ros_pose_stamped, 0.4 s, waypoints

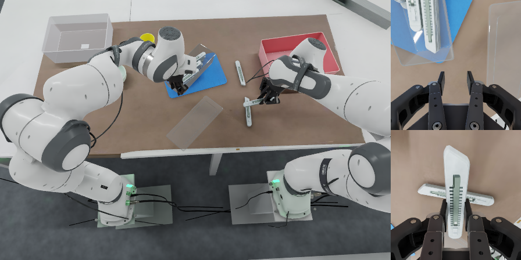R 349 -280 84, -8 31 -95, -98 -22 1, 23. L 405 101 110, 0 3 -100, -76 -65 -2, 41. Camera -156 20 1026, 37 0 -93, -4 -100 -2
right_pose: {position: {x: 0.3494, y: -0.2803, z: 0.0841}, orientation: {x: -0.771, y: 0.616, z: 0.129, w: 0.099}}
right_gripper: {position: 0.0227}
left_pose: {position: {x: 0.4048, y: 0.1010, z: 0.1098}, orientation: {x: -0.908, y: 0.418, z: 0.007, w: 0.014}}
left_gripper: {position: 0.0410}

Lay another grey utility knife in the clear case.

right_pose: {position: {x: 0.4062, y: -0.2083, z: 0.0986}, orientation: {x: -0.793, y: 0.584, z: 0.142, w: 0.098}}
right_gripper: {position: 0.0009}
left_pose: {position: {x: 0.3552, y: 0.1074, z: 0.1079}, orientation: {x: -0.917, y: 0.398, z: 0.002, w: 0.002}}
left_gripper: {position: 0.0414}
